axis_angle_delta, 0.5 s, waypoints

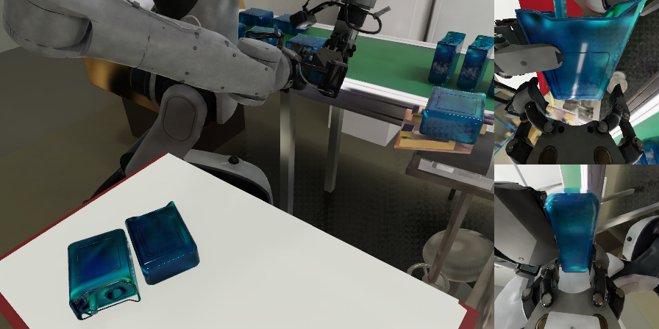R 272 -125 148, 17 93 -34, -23 -30 -93, 52. L 339 -119 134, -22 -31 -93, 17 92 -35, 120. Camera 437 -924 501, -29 74 -61, 94 33 -5

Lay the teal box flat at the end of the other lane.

right position: 0.0 0.0 0.0; rotation: 0.20 0.73 -0.65 0.1; gripper: 1.2
left position: 0.2 0.0 -0.1; rotation: 0.42 -0.42 0.80 0.3; gripper: 6.0
